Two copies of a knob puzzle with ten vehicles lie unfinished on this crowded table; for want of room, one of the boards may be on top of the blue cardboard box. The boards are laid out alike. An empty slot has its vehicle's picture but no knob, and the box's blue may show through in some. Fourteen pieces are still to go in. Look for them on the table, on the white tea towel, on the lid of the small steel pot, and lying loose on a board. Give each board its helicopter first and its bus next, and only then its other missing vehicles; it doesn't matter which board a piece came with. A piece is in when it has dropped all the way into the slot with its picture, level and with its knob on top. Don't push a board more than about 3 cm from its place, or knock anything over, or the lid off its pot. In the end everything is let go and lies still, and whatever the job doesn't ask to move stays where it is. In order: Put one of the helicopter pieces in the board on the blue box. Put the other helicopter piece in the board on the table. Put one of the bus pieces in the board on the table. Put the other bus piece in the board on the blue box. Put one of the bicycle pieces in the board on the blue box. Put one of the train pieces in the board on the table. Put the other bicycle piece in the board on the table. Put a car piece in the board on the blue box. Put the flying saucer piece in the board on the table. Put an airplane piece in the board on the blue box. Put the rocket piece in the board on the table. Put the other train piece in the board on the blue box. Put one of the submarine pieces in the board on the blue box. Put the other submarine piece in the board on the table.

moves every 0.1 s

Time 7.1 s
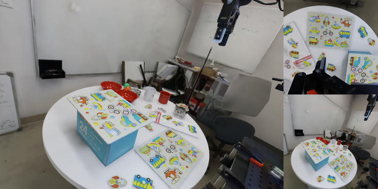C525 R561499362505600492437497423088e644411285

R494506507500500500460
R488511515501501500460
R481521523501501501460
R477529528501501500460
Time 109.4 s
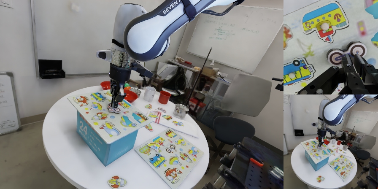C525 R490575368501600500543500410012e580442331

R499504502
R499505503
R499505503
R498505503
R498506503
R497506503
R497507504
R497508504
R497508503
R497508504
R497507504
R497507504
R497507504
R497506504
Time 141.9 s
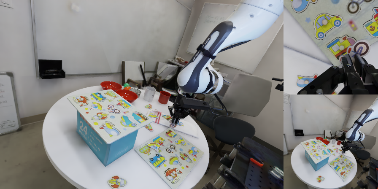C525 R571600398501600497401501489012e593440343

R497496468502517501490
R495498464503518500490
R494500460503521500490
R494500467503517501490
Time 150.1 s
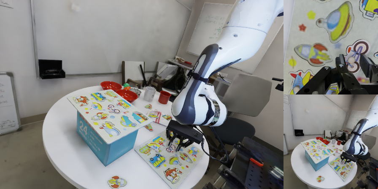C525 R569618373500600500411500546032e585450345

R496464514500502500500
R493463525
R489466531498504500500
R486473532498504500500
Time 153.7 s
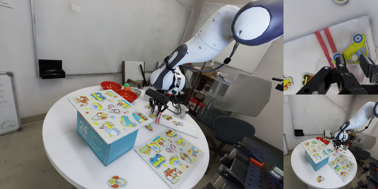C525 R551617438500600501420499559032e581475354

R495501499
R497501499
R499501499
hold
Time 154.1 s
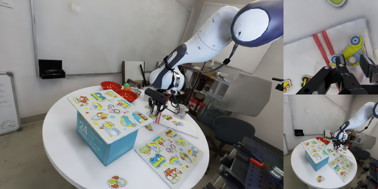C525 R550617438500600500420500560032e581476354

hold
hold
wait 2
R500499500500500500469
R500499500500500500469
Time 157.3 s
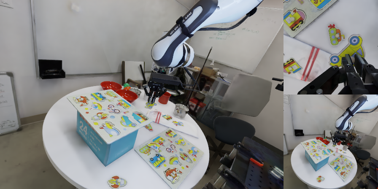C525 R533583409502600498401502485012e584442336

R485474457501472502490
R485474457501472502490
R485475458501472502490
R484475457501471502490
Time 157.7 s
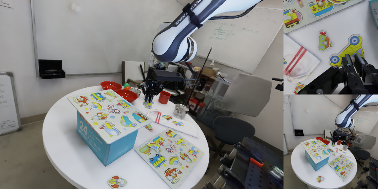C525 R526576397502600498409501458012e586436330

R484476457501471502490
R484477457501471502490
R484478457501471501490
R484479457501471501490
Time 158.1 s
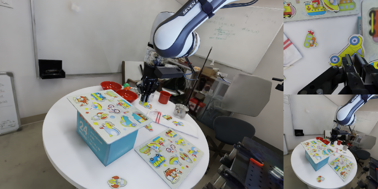C525 R520570385501600500424501435012e589431325

R484480456500472501490
R484481455500472501490
R485482455500471500490
R485484455500471500490
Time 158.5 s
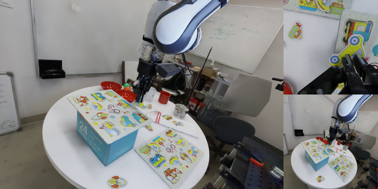C525 R513566373501600500445501416012e590428321

R484486455500471500490
R484492455499472500490
R485497458499473500490
R490500469500479500490
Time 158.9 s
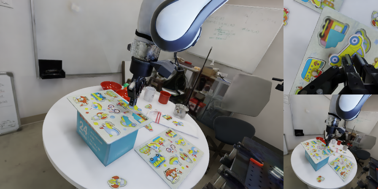C525 R506564360501600500469500405012e590427318

R494508479500483500490
R497514486500485500490
R497518490500487501490
R495519492500488501490
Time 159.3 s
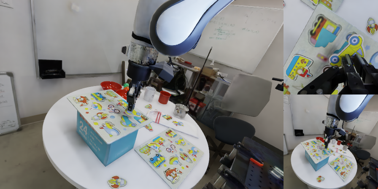C525 R506566355503600500482500402012e589427317

R494518494500491502490
R493516496500492502490
R493515499500493503490
R493514500501493503490
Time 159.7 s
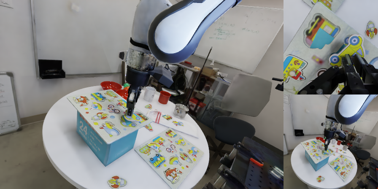C525 R506569353503600500488500401012e587429318

R493514501501493503490
R493515501501493503490
R493513501500494503490
R493510501500496503490
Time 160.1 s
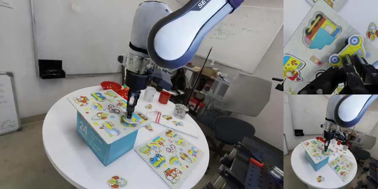C525 R506572353503600500493500400012e586430318

R493507501500497503490
R492505502500497503490
R492504502500498503490
R492504502500498503490
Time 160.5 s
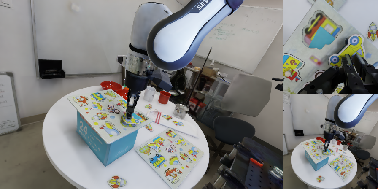C525 R506573353503600500494500400012e586430319

R494504501500498503490
R495504501
R497503500
hold
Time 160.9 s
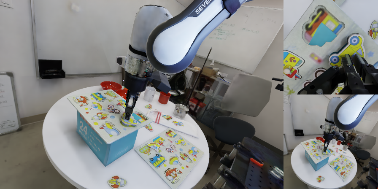C525 R505574354501600501496501400012e585431319

hold
hold
hold
hold
hold
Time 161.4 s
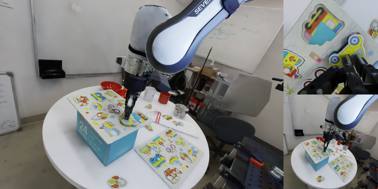C525 R504574353500600500495500400012e585431319

hold
R501502500
R500505500
R500506500
R500506500
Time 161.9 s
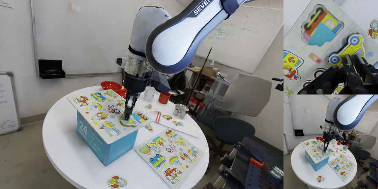C525 R504575353500600500495500400012e585431319

R500505500
R499503501
R499503501
R499502501
R499503501
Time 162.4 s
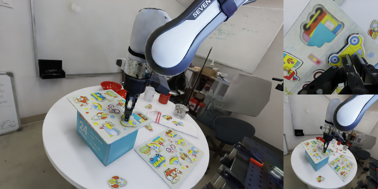C525 R504576353500600500495500400012e584432320

R499503501
R499503501
R499503501
R499503501
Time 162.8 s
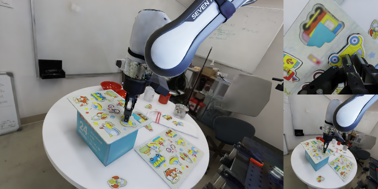C525 R504576353500600500495500400012e584432320

R500503501
R500502501
hold
hold
hold
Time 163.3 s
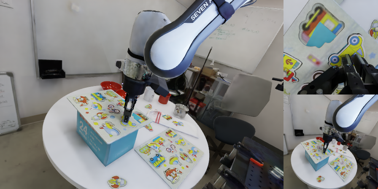C525 R504577353500600500495500400012e584433320

R500501501500500499519
R500501501500500499519
R500501501500500499519
R501500501500500499509
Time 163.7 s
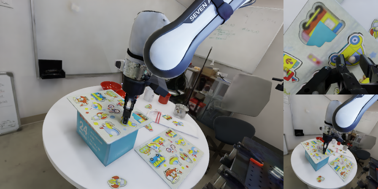C525 R504577353500600500495500400031e583433320

hold
R502499500
R502499500
R502499500
R502499500
R502499500
R502499500
R502493500
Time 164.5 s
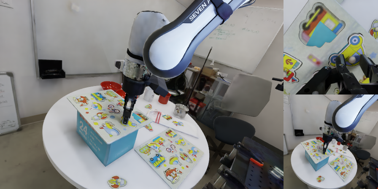C525 R504577353501600500495500400031e583433320

R501486500
R509477504
R519468507
R533471511501501501500
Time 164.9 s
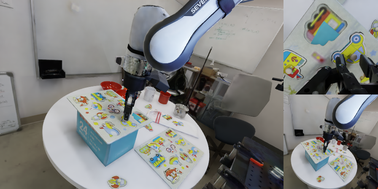C525 R505573355501600500495500400031e586431320

R545477513
R553484513
R555490512500501501500
R554493512
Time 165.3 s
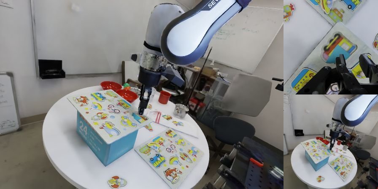C525 R518570361503600500494500400031e593426320

R550495511
R548501511500501503500
R546506510501502504500
R544510510501502504500
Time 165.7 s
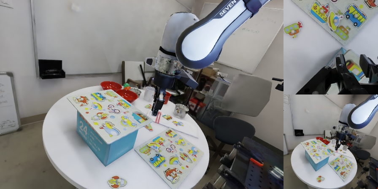C525 R532571367504600499493500400031e598424321

R538519508501501504500
R533526507501501504500
R528532506501501503500
R520540504501501503500
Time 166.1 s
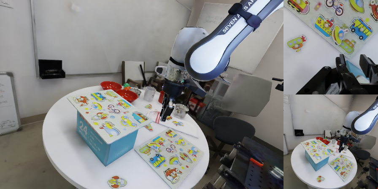C525 R543579369503600499491499400031e598425324

R514546503501501503500
R510549503501501503500
R505552502501501503500
R501553503501501503500
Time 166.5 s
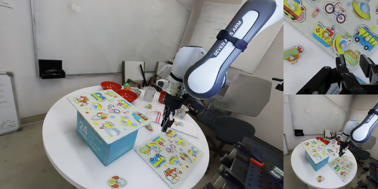C525 R547592369503600499490499400031e592432331

R497552504502501503500
R495538505502501503500
R494534504502501503500
R492529504502501503500
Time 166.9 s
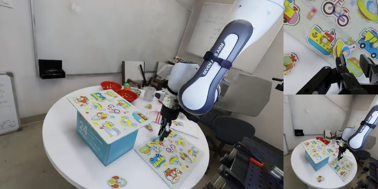C525 R547604369503600498490499401031e586441336

R492527503502501503500
R492525502502502502500
R493519502502502502500
R493516502502502503500
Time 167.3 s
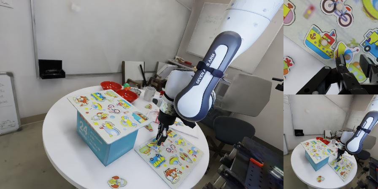C525 R547611370503600498490498401031e583446339

R494513502502502503500
R495512501502502503500
R495512501502503503500
R495512501502503503500
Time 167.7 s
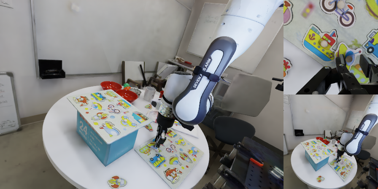C525 R546614370503600498490499401031e582449340

R495512501502503502500
R496510501502503502500
R495506501502503502500
R495503501502503503500
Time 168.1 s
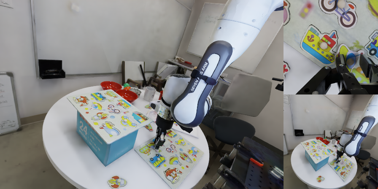C525 R546616370503600498490498401031e581451341

R496501501503502503500
R496501501503502503500
R497501500502502502500
R498501498502502502500
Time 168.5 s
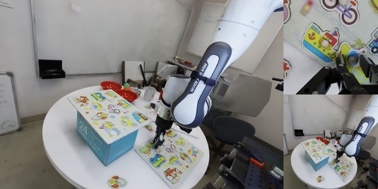C525 R545617370501600499489499401031e580452341

R499500498
R501499498
R502499498
R502499499
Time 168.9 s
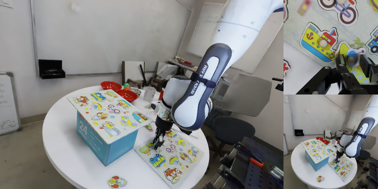C525 R545617370500600501488501401031e580452341

R501498500
hold
hold
hold
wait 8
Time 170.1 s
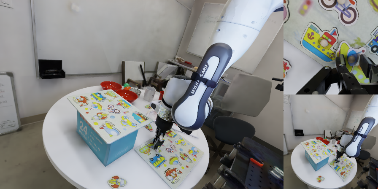C525 R545617370500600501487501401031e580452341

hold
hold
hold
hold
hold
R501501500
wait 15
R500501500
R500502500
hold
hold
hold
hold
hold
hold
hold
hold
R498500501
R498500501
R498500501
R498500501
hold
hold
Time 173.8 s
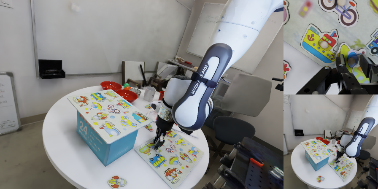C525 R546617370500600501488501401031e580452341

hold
hold
hold
R500501500499500499470
R500500500499500499470
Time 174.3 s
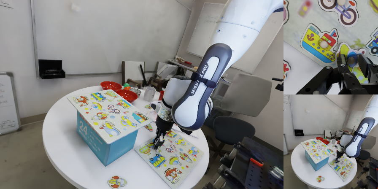C525 R546617370501600500488500401022e580452341

R500500500500500500473
R500500500500500500484
R501500500500500500488
R501500500500500500488
R501500500500500500488
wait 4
R500493499
R500487499
R503477497500497500490
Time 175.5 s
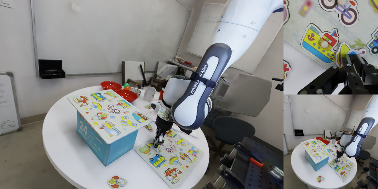C525 R545617370501600500488500401012e580452341

R507468495500493500490
R516465489500488500490
R525466484500484500490
R532472479499482499490
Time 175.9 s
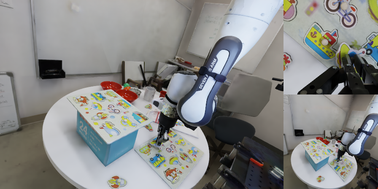C525 R548611369501600500501500400012e584447340

R535477476500481500490
R534482476500481501490
R533485477501480502490
R533489479502480502490
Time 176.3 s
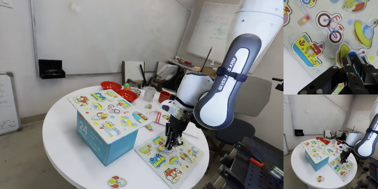C525 R558609361502600498521498402012e587442340

R532491482502481502490
R524491488502486502490
R518495491502488502490
R513498494503489502490
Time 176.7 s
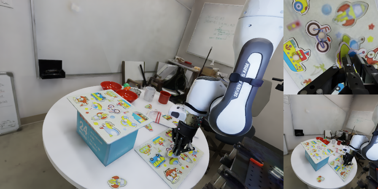C525 R566610356502600498536497407012e588442340

R511500495503489502490
R509502496503491502490
R505505498502493502490
R502506500502494502490
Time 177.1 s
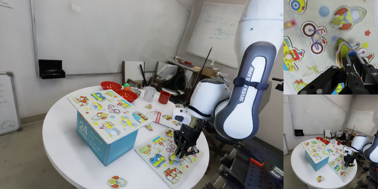C525 R568611354502600498544497410012e587443340

R501507502503495502490
R499508504503495502490
R498509505503495501490
R497508506503496501490
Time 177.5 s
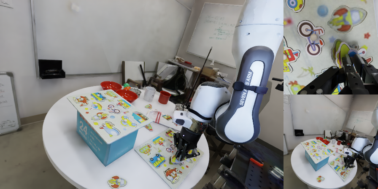C525 R569614354502600498548497413012e586445341

R496505506503497502490
R497502507503498502490
R497500506503499502490
R497499506503499502490
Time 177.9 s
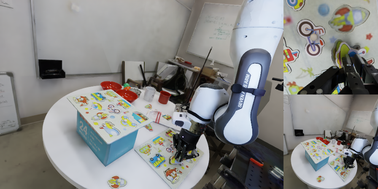C525 R569615354502600498550497413012e585447341

R497498506503500502490
R498499504
R499499502
hold
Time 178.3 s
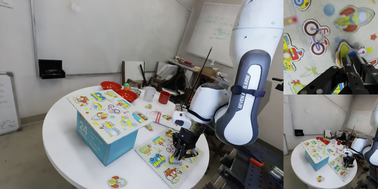C525 R568614355500600500551500414012e584447340

hold
hold
hold
hold
R501503499
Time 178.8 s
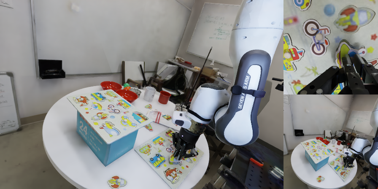C525 R568614355500600501550500414012e583447340

R502506499
R501506500
R501506500
R499505501
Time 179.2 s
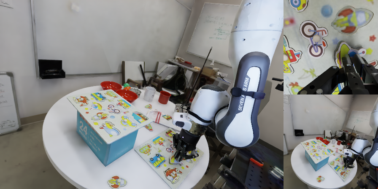C525 R569616355500600500550500413012e583448341

R498504502
R498503503
R498503503
R498503503
R498503503
